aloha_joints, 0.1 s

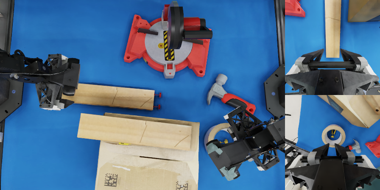R joints 30 -12 44 2 55 6, -136 -256 98, 0 -2 -100, 86 52 -1, 20. L joints 5 -15 65 -16 16 24, 7 216 45, -1 -38 -92, -100 7 -2, 67. Camera -178 7 784, 23 0 -97, 2 -100 1
[0.089, -0.262, 1.139, -0.282, 0.287, 0.412, 0.99, 0.520, -0.210, 0.765, 0.030, 0.967, 0.110, 0.30]

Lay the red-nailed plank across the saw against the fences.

[0.081, -0.259, 1.157, -0.287, 0.284, 0.412, 1.00, 0.522, -0.216, 0.753, 0.027, 0.966, 0.123, 0.28]
